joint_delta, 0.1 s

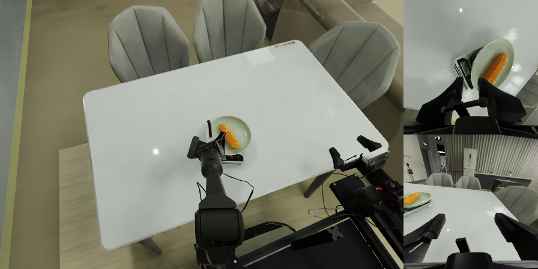R joints -2 -1 2 1 12 -5, 178 -287 162, 99 3 -16, 5 -99 10, 98. L joints -18 87 -52 -24 35 -47, 321 157 102, 34 -31 -89, 66 -59 46, 26. Camera -43 339 925, 48 -16 -86, -31 -95 0

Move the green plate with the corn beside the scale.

L500500500500500500499
